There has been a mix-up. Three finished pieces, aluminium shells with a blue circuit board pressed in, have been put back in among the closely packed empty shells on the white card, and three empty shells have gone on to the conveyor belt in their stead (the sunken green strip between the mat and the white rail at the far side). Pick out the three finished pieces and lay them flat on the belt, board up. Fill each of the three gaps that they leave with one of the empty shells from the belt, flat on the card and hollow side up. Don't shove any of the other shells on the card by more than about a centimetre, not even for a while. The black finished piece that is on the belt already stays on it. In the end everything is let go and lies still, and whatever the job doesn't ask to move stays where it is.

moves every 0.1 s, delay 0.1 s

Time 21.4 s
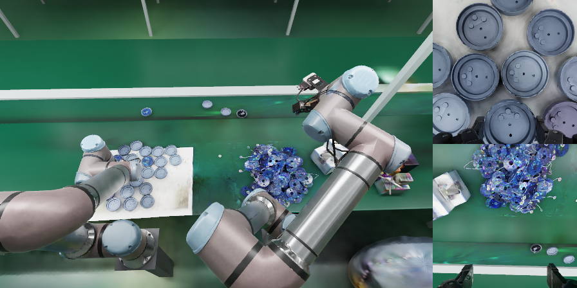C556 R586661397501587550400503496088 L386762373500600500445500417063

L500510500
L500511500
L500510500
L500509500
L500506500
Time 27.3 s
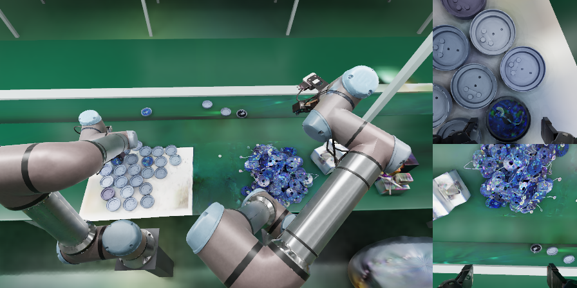C556 R586661397501587550400503496088 L374761403500600501406499534077

L501513499
L501512499
L501511498
L500510498
L500510498
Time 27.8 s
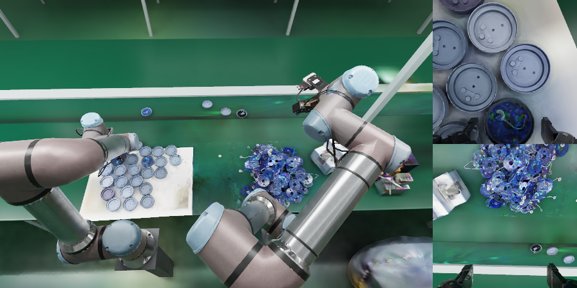C556 R586661397501587550400503496088 L374764403500600501406499534077

L500508499
L500507499
L500505499
L500503499
L500501499
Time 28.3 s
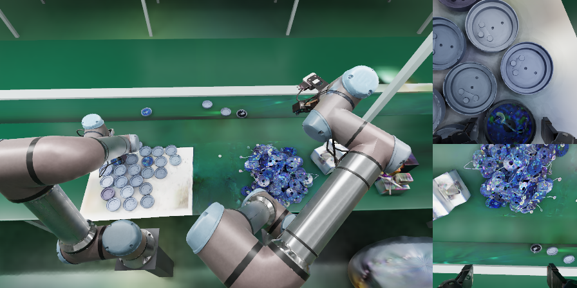C556 R586661397501587550400503496088 L374766403500600501406499534077

L500500499
L500499499499500499471
L500498499499500499471
L500497499499500499471
L500496500
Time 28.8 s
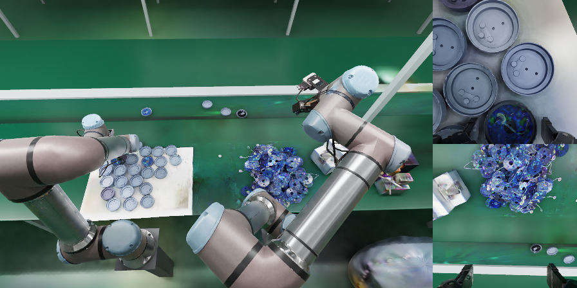C556 R586661397501587550400503496088 L374766403500600500406500534071

L500490500500500500484
L500484500500500500484
L500479500500500500484
L500476501
L500481501
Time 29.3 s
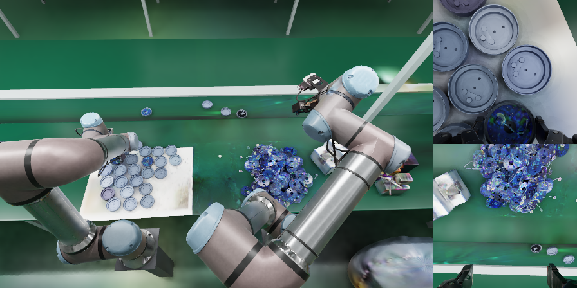C556 R586661397501587550400503496088 L374764403500600499406500534064

L500486501
L500491501
L500495500
L500497500
hold
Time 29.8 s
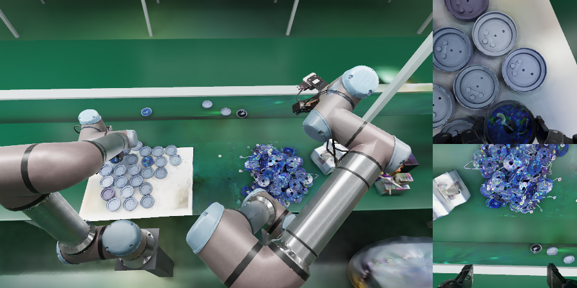C556 R586661397501587550400503496088 L374760403500600499406501534064

hold
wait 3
L501500505
L506499518
L514497538
L525495562
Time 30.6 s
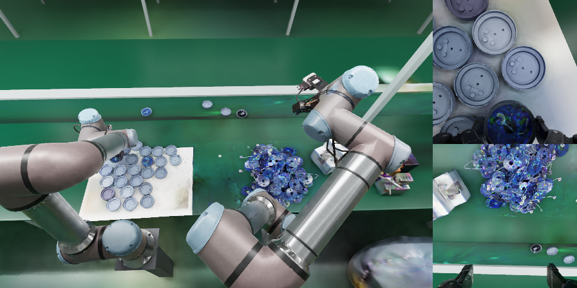C556 R586661397501587550400503496088 L374759404500600500406500534064

L538493585
L553493606
L570494622
L559496597
L573499603
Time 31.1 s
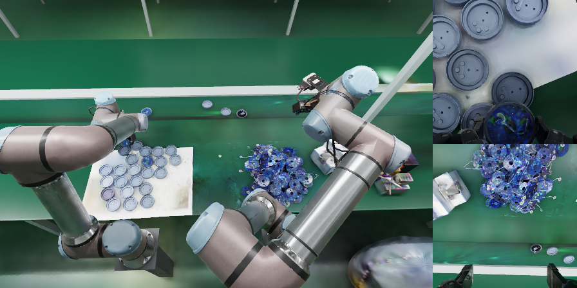C556 R586661397501587550400503496088 L386757430500600500406500534064

L587502606
L572503584
L588505590
L602509590
L584508570
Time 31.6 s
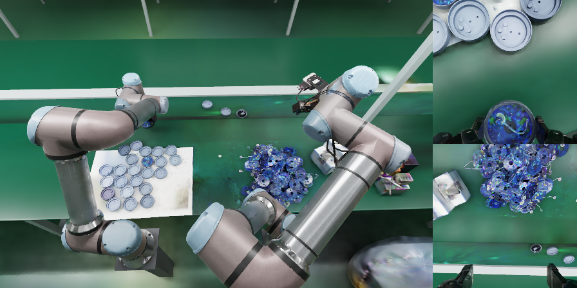C556 R586661397501587550400503496088 L408757460500600500406500534064

L598511572
L607514568
L587512552
L594514549
L594515542
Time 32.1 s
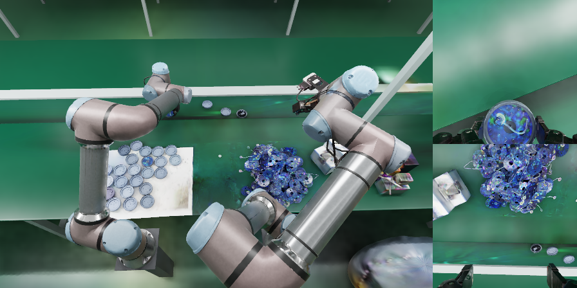C556 R586661397501587550400503496088 L437759482500600500406500534064

L594516538
L586516531
L567513522
L545510513
L526507507
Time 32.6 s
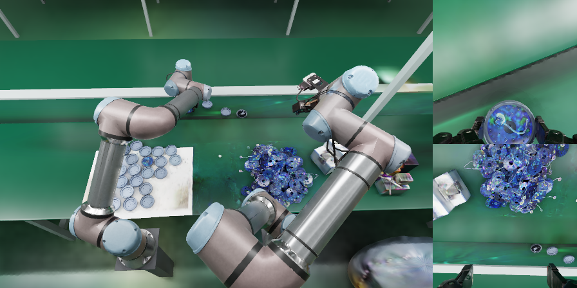C556 R586661397501587550400503496088 L462763493500600500406500534064

L514505503
L507503501
L503502500
hold
L498500499
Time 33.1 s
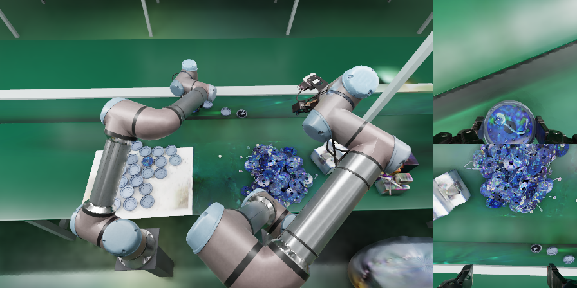C556 R586661397501587550400503496088 L468765494500600499406500534064

L497500499
L497500499
L497500499
L498499500
L498498501
L500498501
hold
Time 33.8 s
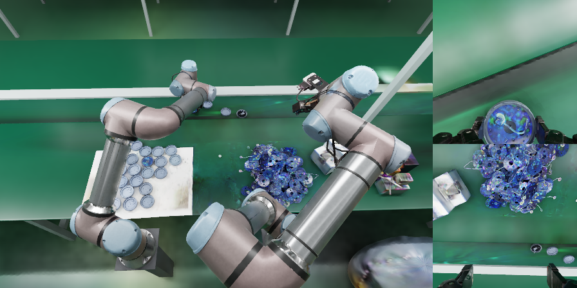C556 R586661397501587550400503496088 L467765494500600499406500534064

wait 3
L501504500
L501508500
L500509500
L500512500
L500514499
L500512499
